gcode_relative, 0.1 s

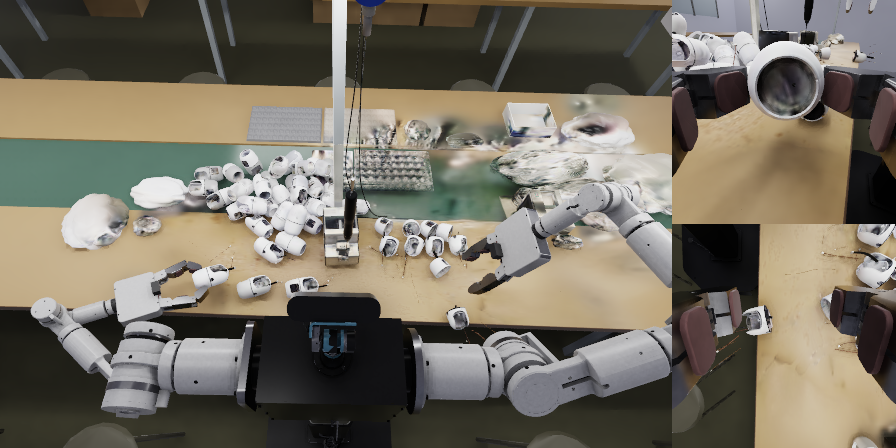R 346 -434 262, 0 33 -94, 100 -1 0, 101. L 375 443 111, 41 -91 -10, -91 -41 2, 48. Camera -190 8 1415, 52 -1 -85, 2 -100 2

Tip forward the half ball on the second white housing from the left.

T1 G91 G1 X0.0 Y0.0 Z0.0 A0.0 B0.0 C0.0 S101.0
T2 G91 G1 X0.2 Y3.3 Z-14.0 A0.0 B-0.8 C0.1 S31.2
